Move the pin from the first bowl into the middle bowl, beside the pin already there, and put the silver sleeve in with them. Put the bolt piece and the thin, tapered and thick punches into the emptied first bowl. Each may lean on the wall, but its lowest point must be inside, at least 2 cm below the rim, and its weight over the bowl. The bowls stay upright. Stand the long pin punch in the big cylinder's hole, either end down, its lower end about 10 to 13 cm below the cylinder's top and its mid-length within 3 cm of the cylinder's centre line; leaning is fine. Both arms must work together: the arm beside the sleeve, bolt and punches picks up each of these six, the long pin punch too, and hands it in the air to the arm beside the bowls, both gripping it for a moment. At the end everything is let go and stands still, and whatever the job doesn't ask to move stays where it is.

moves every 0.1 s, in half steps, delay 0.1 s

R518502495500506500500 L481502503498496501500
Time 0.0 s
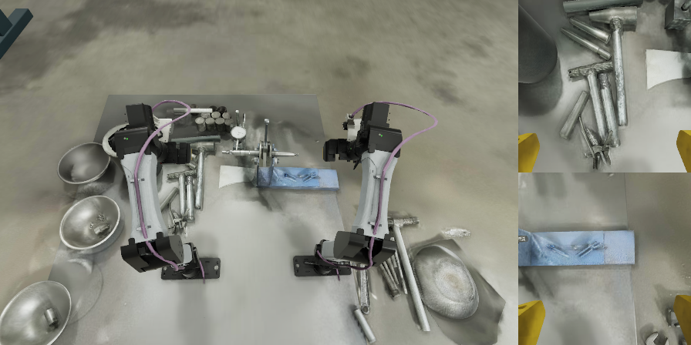C559 R571671370497588547600503501094 L436673366502588547600495503094

R536502489498512499500 L461504506497494503500
R568506473498524499500 L423508507493488504494
R586508460496532499500 L395508510492484506494
R606512434494540500500 L365510500490480507492
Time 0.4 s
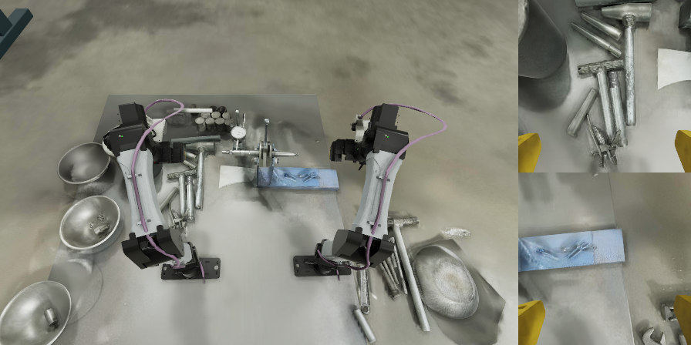C559 R579671369503589546599502490094 L428675367499590544599497510090

R613512415494546500500 L352514487488482507495
R611514394494550500494 L347518469486482506493
R601514385493550502494 L348522457484484504495
R584516372493550504494 L357526439485486502493
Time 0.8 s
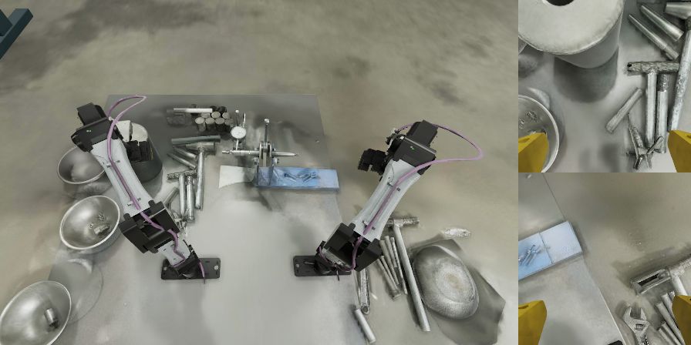C559 R602673355518590540591500459090 L401679365489592537596501526081

R573516367493550504500 L360528428485486500495
R553518357494552507500 L370530414487488496493
R539516353496552507500 L376530407487488494495
R517516349495554509495 L388532396490488493493
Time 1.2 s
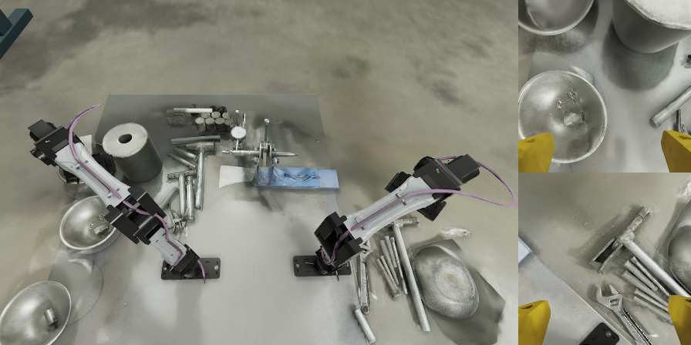C559 R617675331530591528570499429086 L375684352483595527592505540072

R501518349497554510495 L396536388490490493495
R480520351499556510494 L410538377490490491494
R464520355501558511500 L417538373493490490500
R449516378502552509500 L430540366495490488494
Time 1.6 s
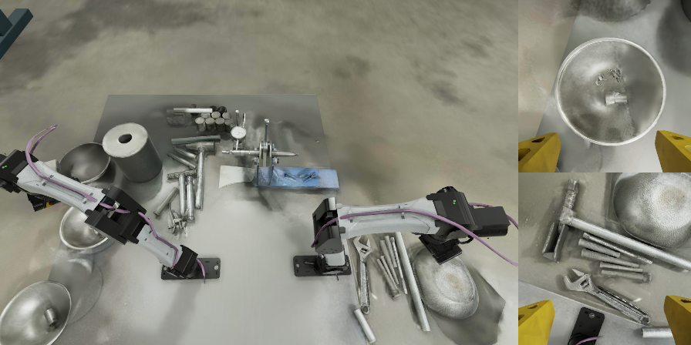C559 R621678302535593513537499407079 L356691332483597519586505550064

R445516399504544507500 L437542362497490489495
R448512433505530505500 L451544357497490487493
R456510457505522505500 L459544358499490487500
R472508488505508504500 L475546354499492487494
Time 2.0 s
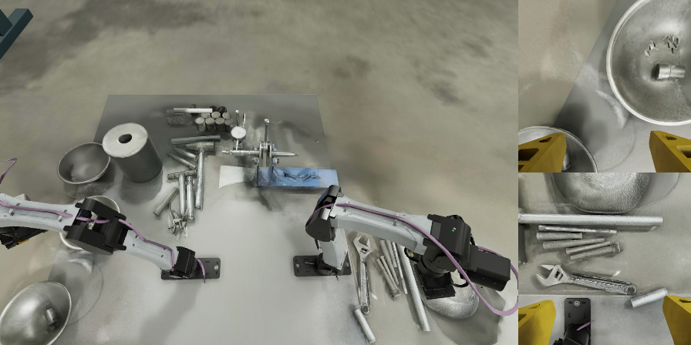C559 R614679282535594501507499400079 L343698306484598514580505560056

R482506505506500502500 L485546353501492488500
R488506513506496502500 L498548352504492487494
R490504514506496502500 L504548352506490487500
R492504512506496502500 L515546367506492487500
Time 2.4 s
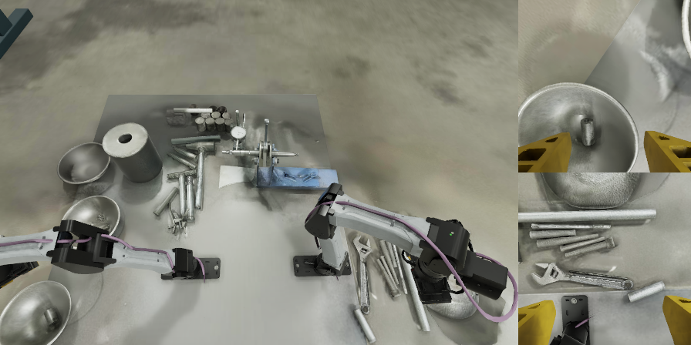C559 R612680281535594500504498400079 L338706279487599510573503568049

R492504512506496502500 L522544384507494490500
R493504510506498502500 L527532420507498490500
R493502509 L524524444508500492500
R496500505 L515514477508502494500
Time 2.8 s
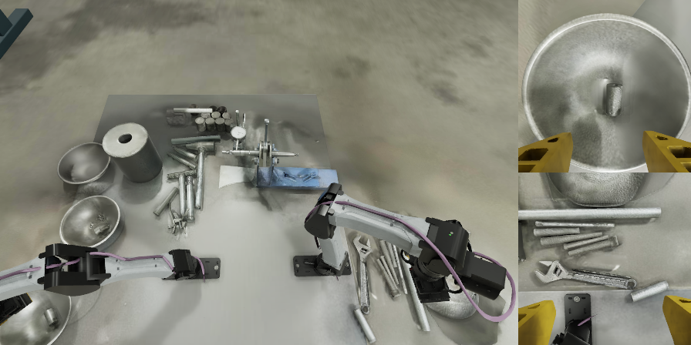C559 R612680282534594502506501400079 L340712257489599509568500573048

L513508499508504494500
L509504513510504494500
L509504513510504494500
L509504513510502494500
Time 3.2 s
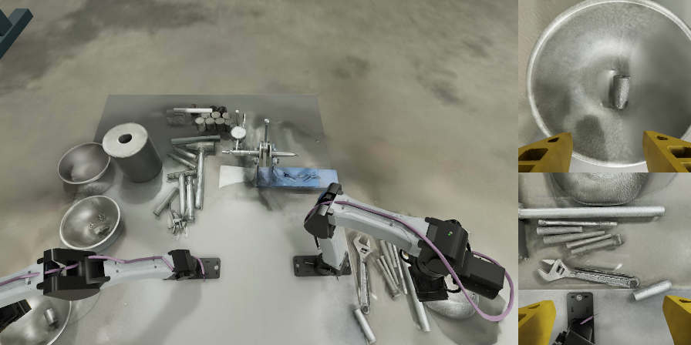C559 R611680282534594504506502400079 L340713254489599509569501573048

L511506513508502494500
L509506511508502494500
L509504507505502497500
L505502504
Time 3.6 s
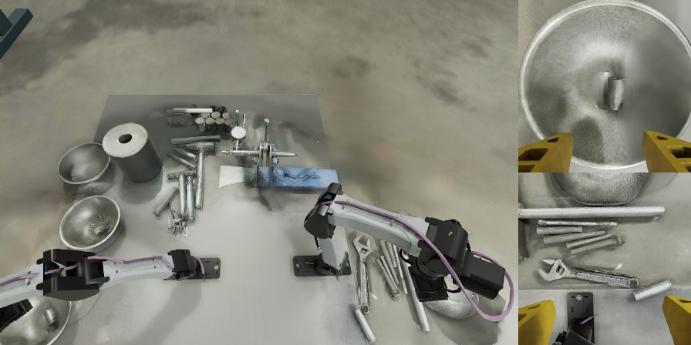C559 R611680282534594504506502400079 L341714256491599512569497572048

hold
hold
hold
hold
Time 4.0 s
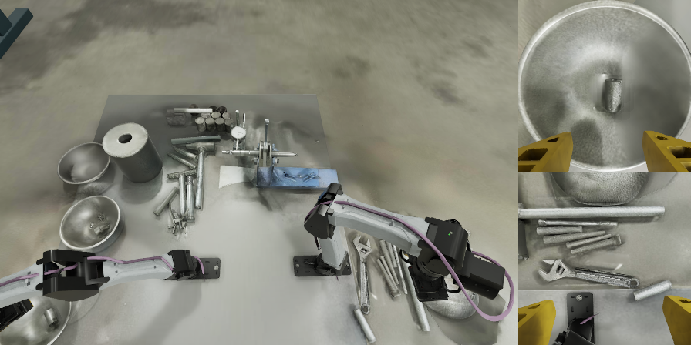C559 R611680282534594504506502400079 L341714256491599513570496572048

hold
L501496498
L498494499
L498494499
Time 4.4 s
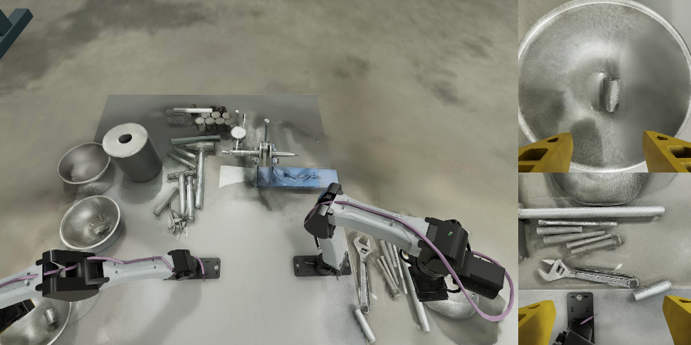C559 R611680282534594504506502400078 L342715256493599514570495572048

L498494499
L498494499
L498494499
L496492499
L498492499
L498492499
L498492499
L498494499
L498494499
L498496499
hold
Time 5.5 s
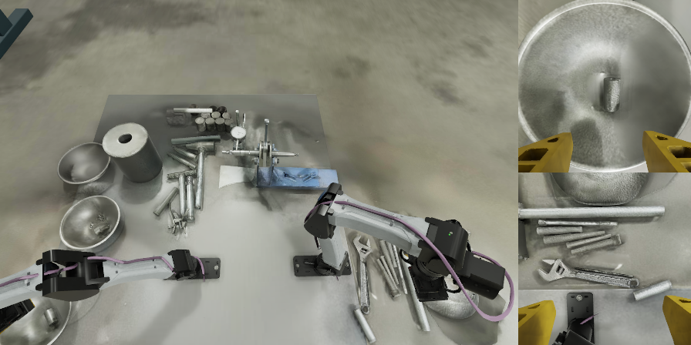C559 R611680282534594504506502400078 L342714256492599514570496572048

hold
hold
R502514484501512504460 L500508500
R504526470504522507460 L502518501
R504554443508546517479 L506546500
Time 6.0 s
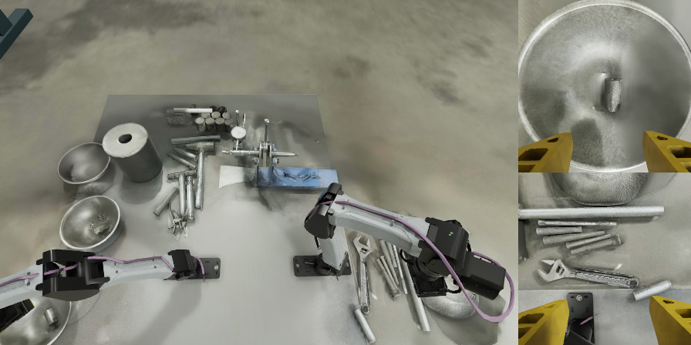C559 R612680282533594503504502400049 L342714256491599513570496572048

R502580426510564524500 L509572498499502498500
R491608408513586529500 L505596495498504499500
R482622395510602532500 L500610492497506503500
R461630394507614533500 L494604490496504507500
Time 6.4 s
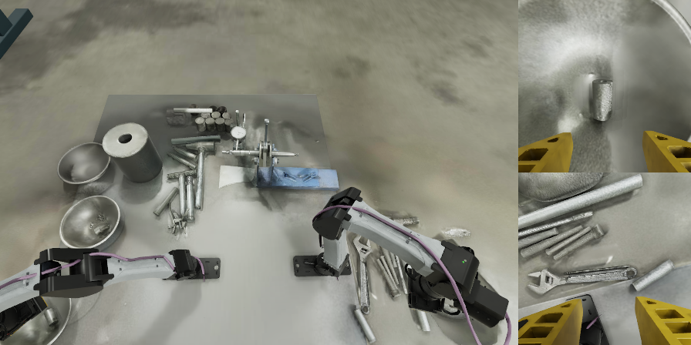C559 R611693270521598501471507405038 L345725258495599515570493571048

R450632397503616532500 L491594487495504509500
R443624415500608529500 L485570486495502509500
R441616429497598526500 L485552486495502509500
R454602450495572519500 L489544489496500505500
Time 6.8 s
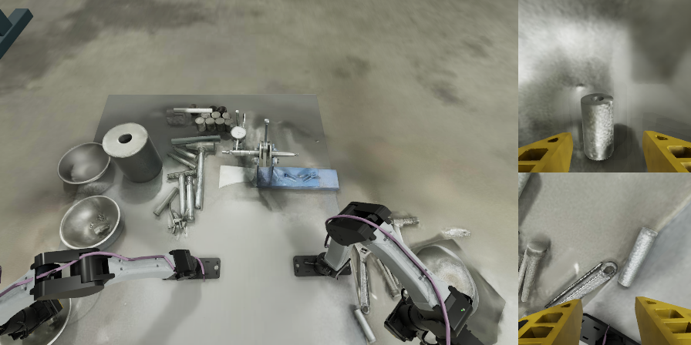C559 R602717254500600501420501440038 L345739257492599514571496570048

R464592465494552515500 L498548493
R477578479493530509500 L504540495
R483568487494518507500 L507534496
R488544490495510505500 L509530498
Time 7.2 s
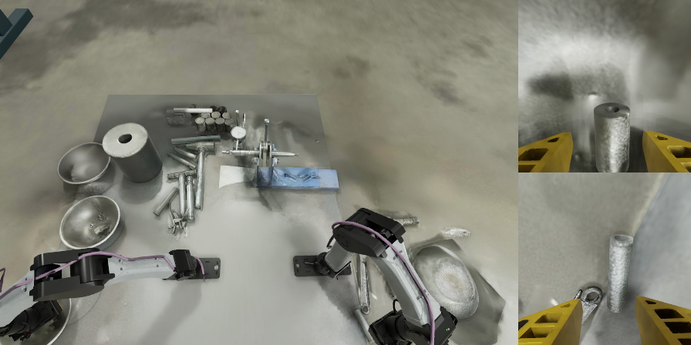C559 R598728250495600500410496456038 L343741257489599512571499570048

R491526493497506503500 L511530499502500494500
R492512498 L513530499502500492500
R489510503 L515530500502500492500
R488510507502504507500 L513526499502500492500
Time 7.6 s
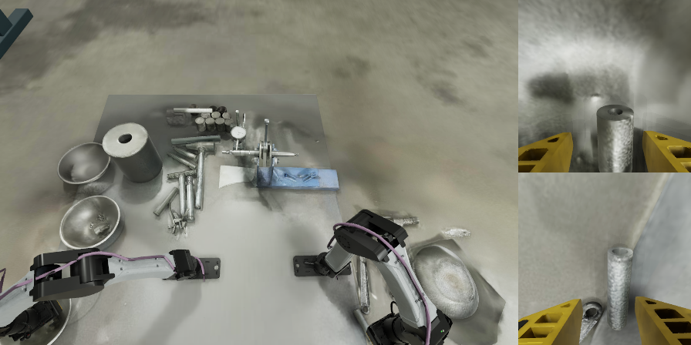C559 R598731248496600497409495459038 L343742256489599512571500570048

R485510508502502507500 L511524499502500492500
R488510507502502507500 L506520500
R490508506 L504514501
R495504503 L502506501
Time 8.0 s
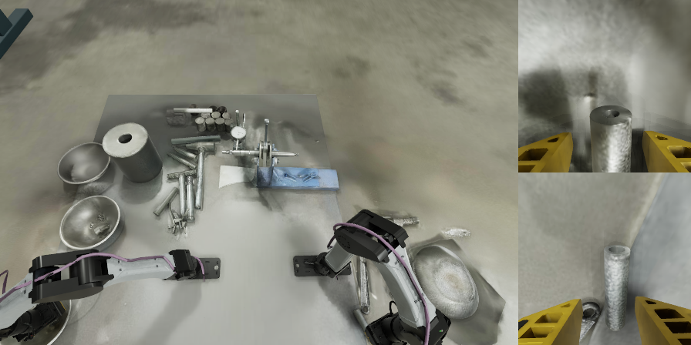C559 R597732249494600497409494460038 L345745256491599513571497570048

hold
hold
hold
hold
R495514505 L500498500500500500460
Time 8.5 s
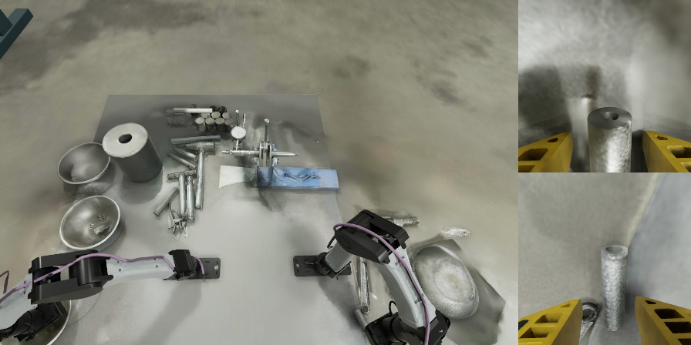C559 R597733249493600497409493460038 L345745256492599513571497570048

R488530507 L500498500500500500460
R484546506 L500496500499500502473
R488552497499498498500 L498496499499500502476
R497544489497496495500 L500480500499500502476
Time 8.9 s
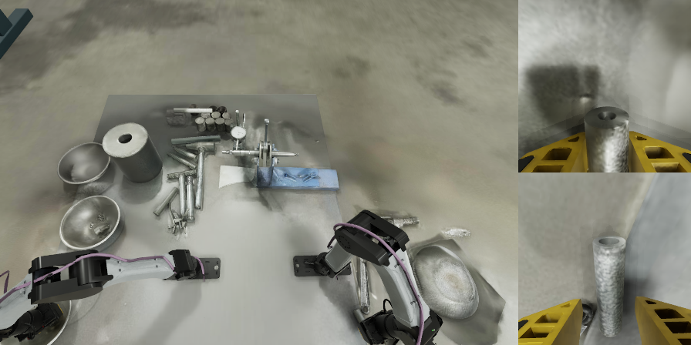C559 R594738252491600500408492461038 L345745256492599513571496570024

R504536485495494495500 L500460500499500502476
R511524482493494494500 L498424501
R511520484493496494500 L496388501
R510518486495496495500 L489364518499498504490
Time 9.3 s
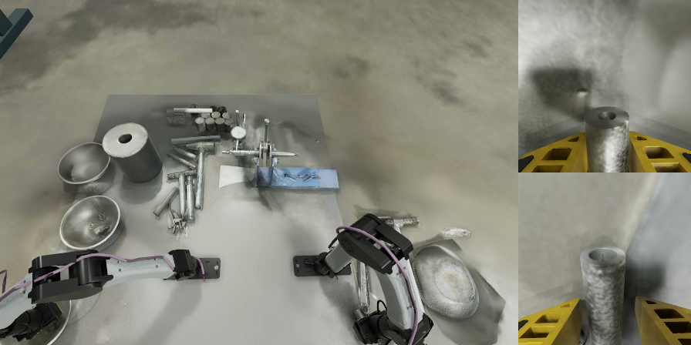C559 R593744251491600500408492461038 L345742256494599513571495570024

R507518490495496495500 L491356541499494502490
R507512491497496495500 L493380592499488496490
R504512495 L495404638500482492490
R504512495 L500432670500476492490
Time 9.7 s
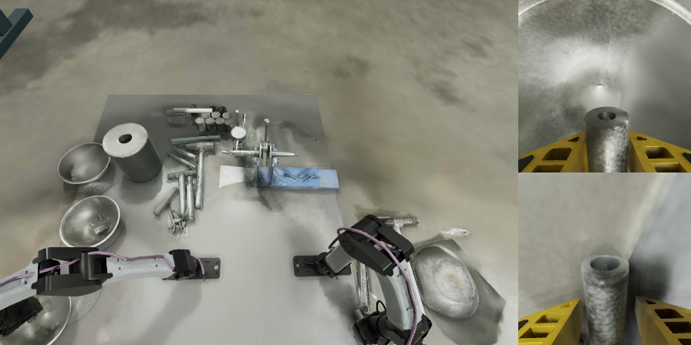C559 R593745251492600500409493460038 L341726261493599512570496571024

R504512495 L501442673500468494490
R504512495 L508444662496462499490
R504512495 L517450654494458500490
R504512495 L530454654494456500490
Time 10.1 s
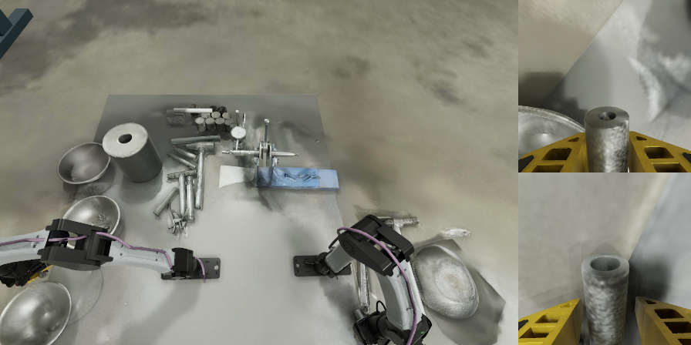C559 R593745251492600500409493460038 L340721291499599511565492576024

R504512495 L534456653495456503490
R504512495 L546456648495454505490
R504512495 L551456643496454507490
R504512495 L555456623495456509490
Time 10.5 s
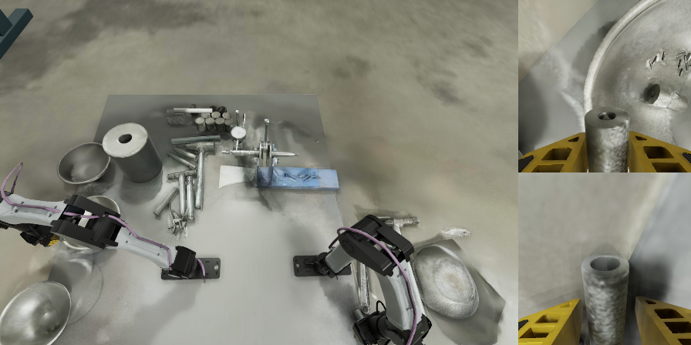C559 R593745251492600500409493460038 L346719318501600507554494584024

R504512495 L553456606497458512490
R504512495 L543460575499464512490
R504512495 L535464553499468512490
R504512495 L516466525501476511490
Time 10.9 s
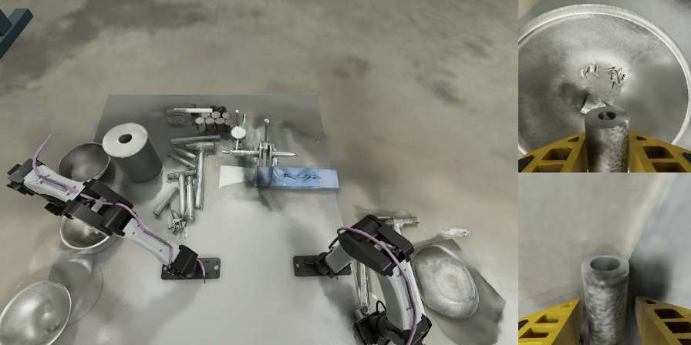C559 R593745251492600500409493460038 L355717337500600505544496590024

R504512495 L504470507501482511490
R504512495 L501470498501488511490
R504512495 L499470498501490511490
R504512495 L501470498501494511490
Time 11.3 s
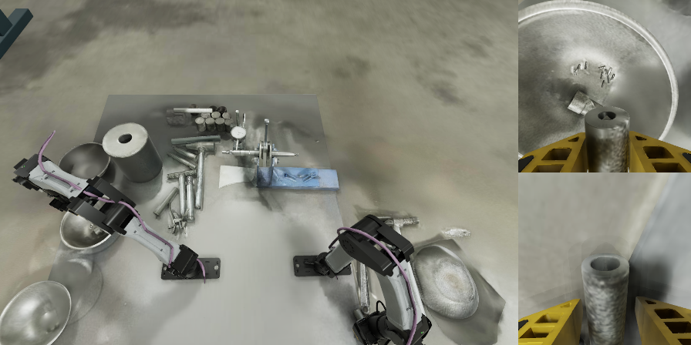C559 R593745251492600500409493460038 L356717339500600504538496592024

R504512495 L501470498501494511490
R504512495 L501472498501496511490
R504512495 L498482499502498507490
R504512495 L498494499
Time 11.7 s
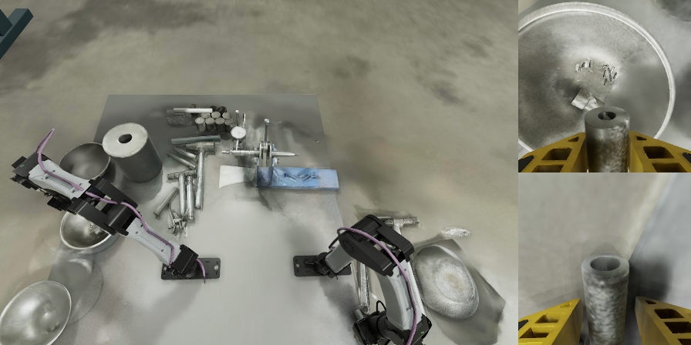C559 R593745251492600500409493460038 L356713339496600504535497594024

R504512495 L496504501
R504512495 L497506503
R504512495 L497506503
R504512495 L498506501
R504512495 L498506501
R504512495 L499506502
R504512495 L499506502
R504512495 L500506500
R504512495 L500506500
R504512495 L500506500
R504512495 L501504502
R504512495 L501504502
R504512495 L500504500
R504512495 L500504500
R504512495 L500504500
R504512495
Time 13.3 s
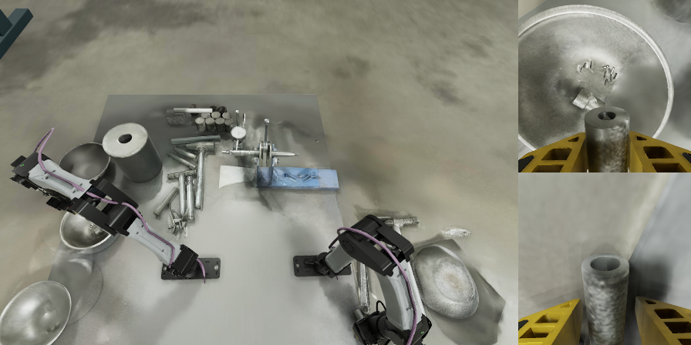C559 R593745251492600500409493460038 L356713339495600504535498594024

R504512495
R504512495
R504512495
R504512495
R504502495499498498462 L500520500
R504492493499498498462 L498540499
R502492494498498499478 L498572499
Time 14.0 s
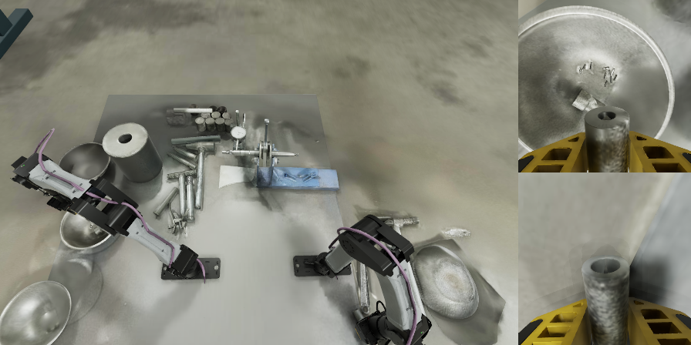C559 R593745251493600500409494460024 L356715339496600504535498594024

R502492492496498499478 L493590502
R502472492496498499478 L489598503502500507490
R502450492 L484594506504500509490
R512410495497494497490 L479572509505500512490
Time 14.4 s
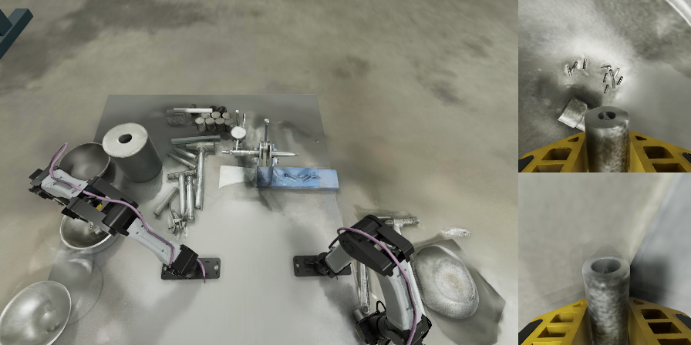C559 R593745251493600501409494460024 L359731337500600502535498594024

R524376494494492492490 L476554510506500510490
R556368524490474483490 L476536510506500510490
R580380562494458476490 L481528509504500507490
R600412609500440469490 L488518505503500505490
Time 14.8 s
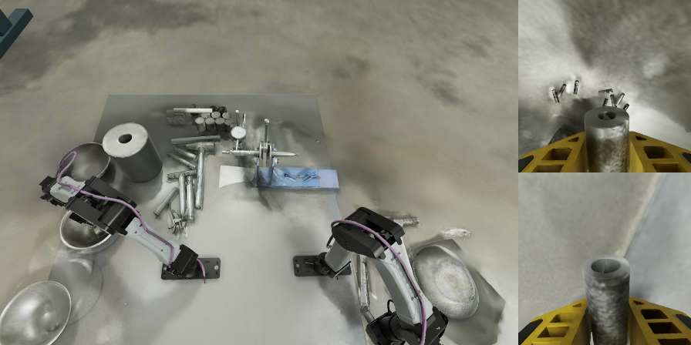C559 R599730250497600495411495454024 L357740338497600504535498594024

R611432631504432464490 L491510502
R609444645506428456490 L496502501501500502514
R605446652509428453490 L498500499501500502512
R583448663514428452490 L498500499499500502511
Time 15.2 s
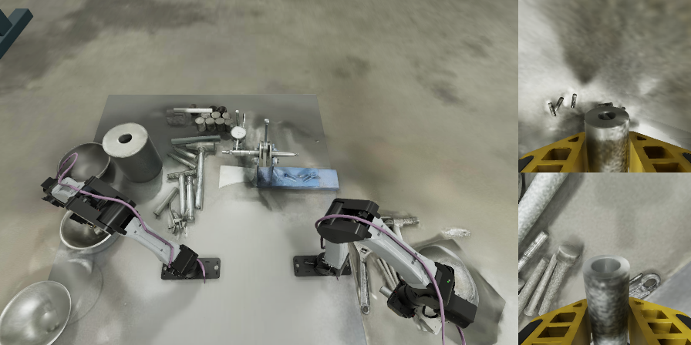C559 R615720272513599498435507424024 L356742339495600504535498594030

R573448668516426450490
R555446675520426452490 L501478498
R543444680524426451490 L502458499
R523440683530426452490 L502418501
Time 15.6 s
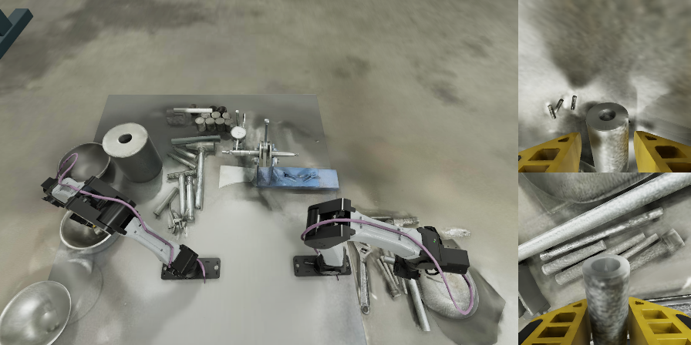C559 R622715299528595513474521406024 L356742339496600504535498594036

R506438685533426455490 L497378503
R484432682539424459490 L512354524509506505500
R468428682542424460490 L535348539515512504500
R445426674546424463490 L579368568526522503500
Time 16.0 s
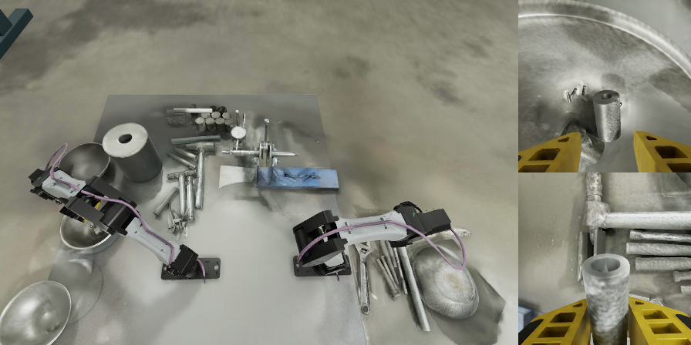C559 R618709330530586540523535409024 L354726341493600507536496593036

R427422671547422467490 L609390601535532501500
R408418659550422470490 L634410614543540502506
R394416649553422475490 L642424615548542501507
R376416631555422480490 L646432603550544499507
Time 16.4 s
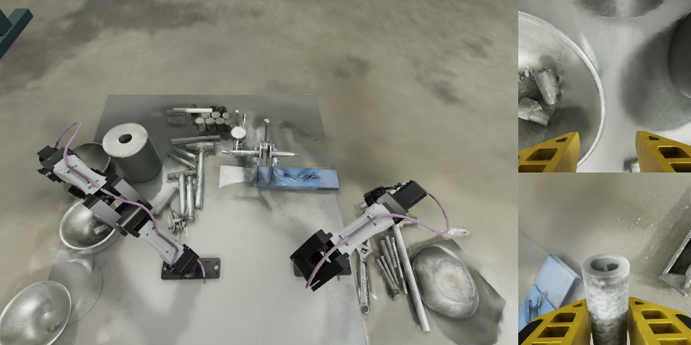C559 R601704354514576563560544433024 L374712357495597525553481583042

R363412619556422485490 L640428602556544501500
R349408603558420487490 L647426591558546500500
R338404588558420491490 L653422583558548500500
R330402565559418496490 L660422568559552498506
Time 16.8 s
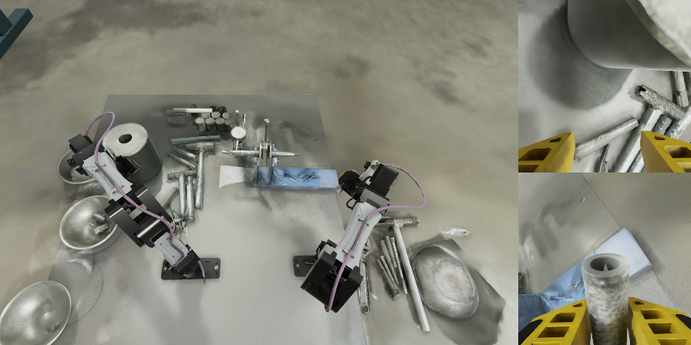C559 R580700367490566574579550465024 L395704368504590544568465565045

R325400546560418500490 L665424557559554496506
R321400523559418506490 L671428535558556491506
R316398504557418510490 L675428522559558490500
R319398480556418514490 L674430503560562488505
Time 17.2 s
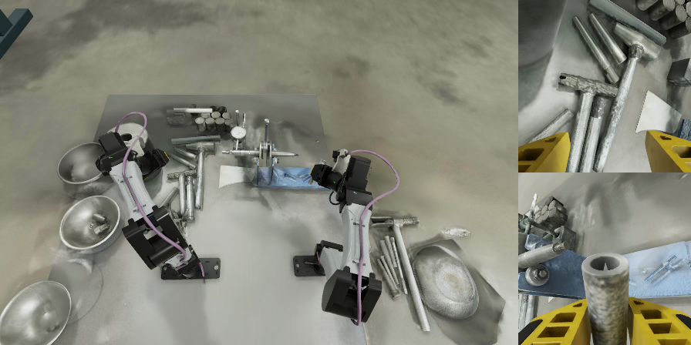C559 R551694371457554572583555508024 L423696374521576561580450533052

R320398462557418518490 L675430489560564486500
R328398439554418523490 L673436470558566485505
R335396422553416527490 L671438454557568483500
R356398412548422528490 L664444434557572481505
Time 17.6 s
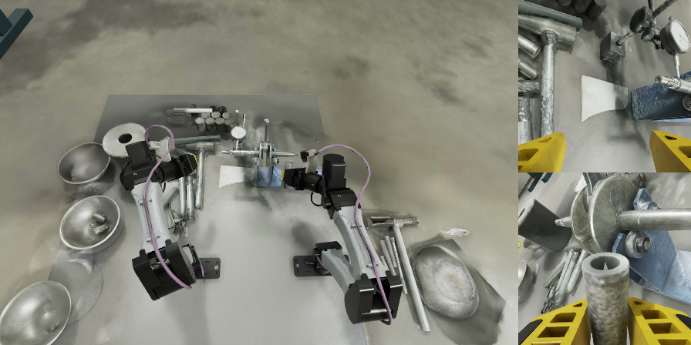C559 R523689363426541554567557548024 L451690370547558567581441494058

R376402409546428529490 L658448418556574478500
R408410422540444528490 L647456398556578476505
R431418435536454527490 L639458383555580476500
R461426460531472523490 L624468383552576477505
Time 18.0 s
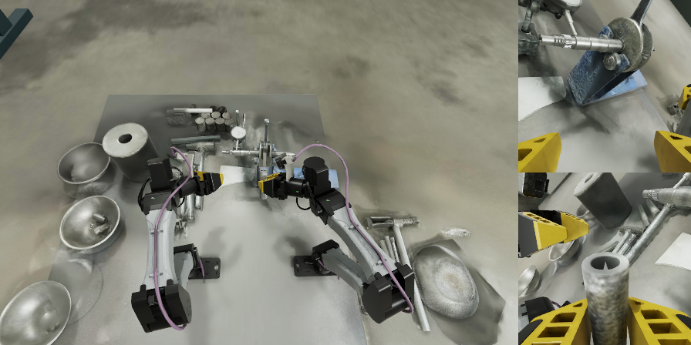C559 R503683349408529527539556573024 L479686353578534552561440449065

R477434477528482520490 L615476387547574480500
R489440489526488518490 L601482429536552483500
R491442489525490515490 L590478469525532484500
R491442489525490515490 L575478507518510488495
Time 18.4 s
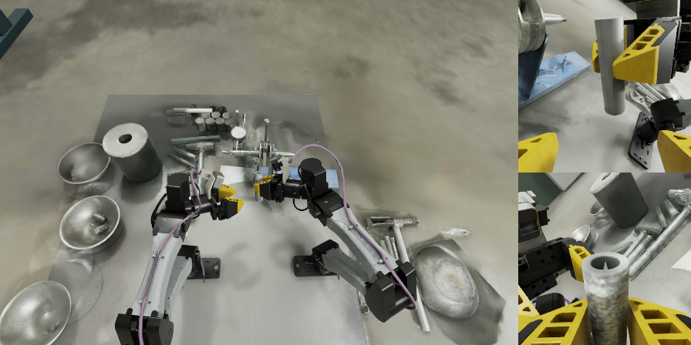C559 R502682347407527524536556575024 L495687337593522528535446423068

R491444489525490515490 L562474530515496492495
R493446490523492515490 L549474541513488491487
R493454494520494512490 L541478540510486493490
R496468499512496508490 L522478531510488493495
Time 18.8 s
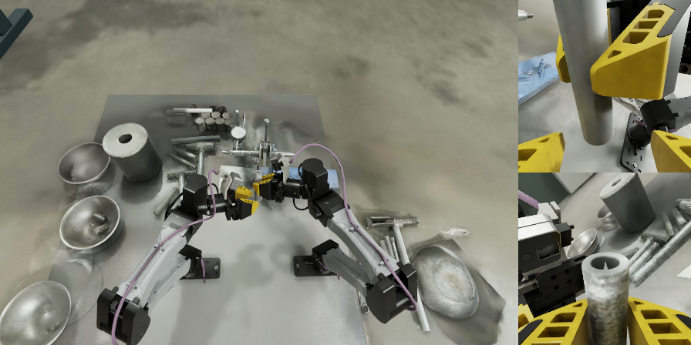C559 R501678346405522523531553579024 L506688337595520522530447420057

R498480501507498504490 L511474522512490493500
R499488504 L502474515510492493500
R501492504 L502476509510494493500
R501494504 L501478504508498494500
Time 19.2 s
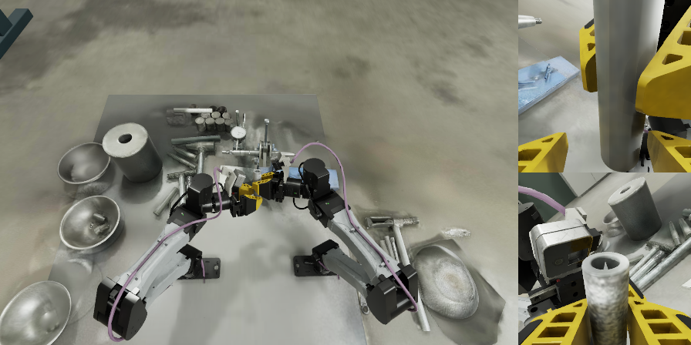C559 R500675345404518522528550582024 L508688341594520527533448421054

R501496504 L501480502508498494500
R501500504 L502482501507500496500
R501504502 L502486501505500495500
R501506502 L500492500
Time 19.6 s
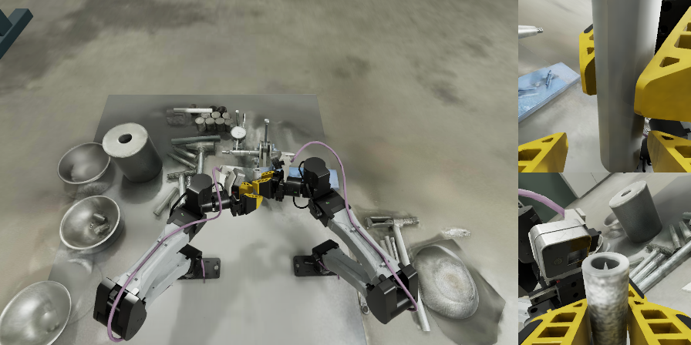C559 R500674345404518522528550582024 L508686341595517528533450420054

R500504500
R500504500
R500504500
R501504502
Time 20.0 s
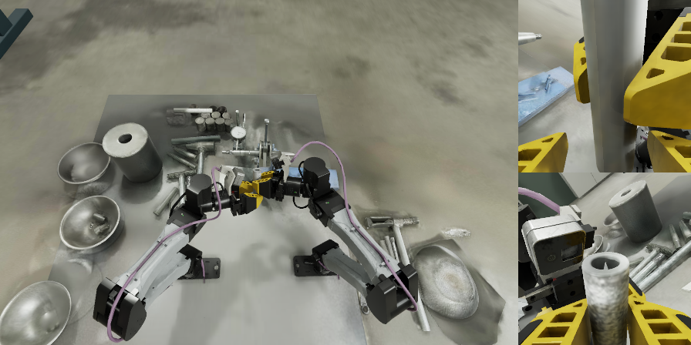C559 R500674346404518522528550582024 L508685341595516528532450420054

R501504502
R500504500
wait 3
L501500496499500502460
L499498496499500502460
L499498496499500502465
L498502501499498502477
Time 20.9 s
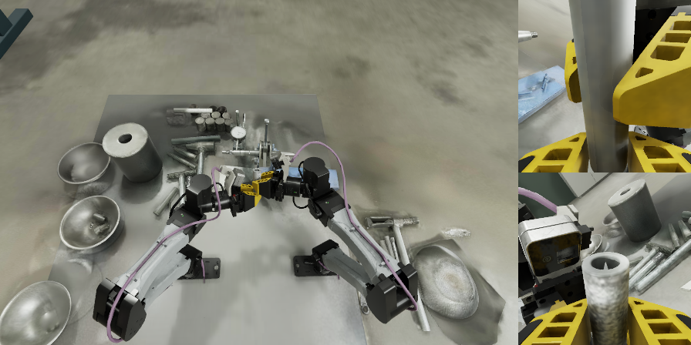C559 R500675346404518522528550582024 L508685340595516527531450419024

L498500501499498502477
L497500503499498502477
hold
L498500501
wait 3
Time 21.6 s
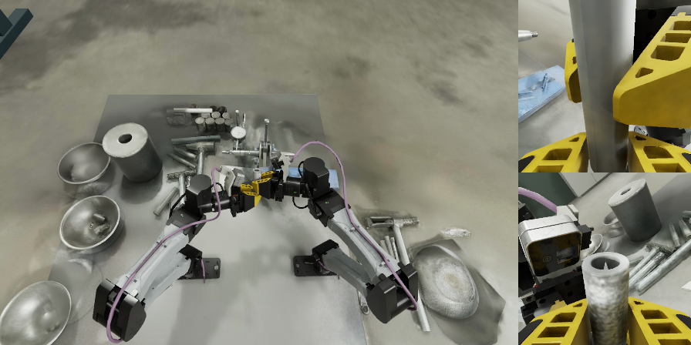C559 R500675345404518522528550582024 L508685340595516527531449420024

hold
R502500501502500501516
R501500502502500501516
R520498502501502498514
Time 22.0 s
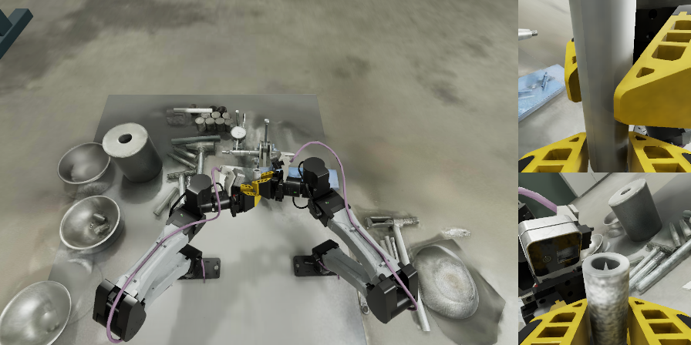C559 R500674345404517522528549582038 L508687339595519526532447421024

R539500501 L501488502507498496490
R570508524487518494500 L484478504510498494490
R589516539475530493500 L466474503507496496490
R605538571460548493507 L436472528498480499490
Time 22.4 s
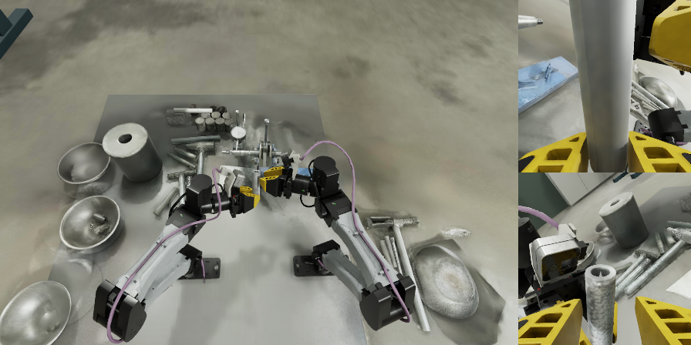C559 R509672350407517532536548580038 L506687340594520528535447422024

R611554592448560494507 L421474546488468505490
R624566593440568498500 L401476578474452509490
R634570592437574501500 L389484600463440513490
R651574576438580506500 L371500603455432512490
